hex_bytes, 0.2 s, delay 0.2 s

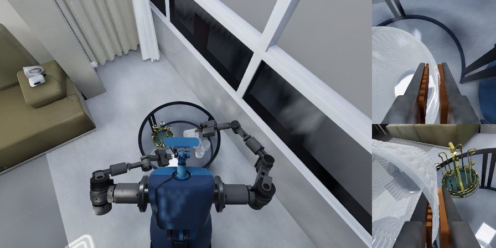R 101 1152 561, -90 44 4, 21 35 91, 4. L -95 1419 433, 59 77 25, 33 4 -94, 7. Camera 1500, 2 88 47, 100 -2 0

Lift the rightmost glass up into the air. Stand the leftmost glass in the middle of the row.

98E7FB8D98109CC7C6FFF8158068017F98148029B5
